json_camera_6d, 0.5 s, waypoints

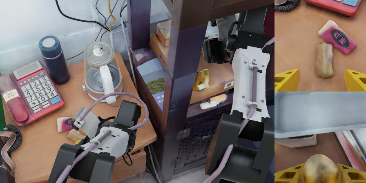R 223 -118 894, -14 -12 98, 97 -19 12, 34. L -154 131 935, -68 3 73, 50 -72 49, 55. Camera 916, 0 -55 -83
{"right": {"position": [0.223, -0.118, 0.894], "rotation": [-0.172, -0.974, -0.146, 0.975, -0.189, 0.118], "gripper": 0.034}, "left": {"position": [-0.154, 0.131, 0.935], "rotation": [-0.542, -0.696, -0.472, 0.497, -0.718, 0.487], "gripper": 0.055}}

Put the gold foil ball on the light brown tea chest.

{"right": {"position": [0.210, -0.113, 0.920], "rotation": [-0.185, -0.983, 0.002, 0.975, -0.183, 0.122], "gripper": 0.032}, "left": {"position": [-0.154, 0.130, 0.934], "rotation": [-0.536, -0.693, -0.482, 0.492, -0.720, 0.489], "gripper": 0.054}}
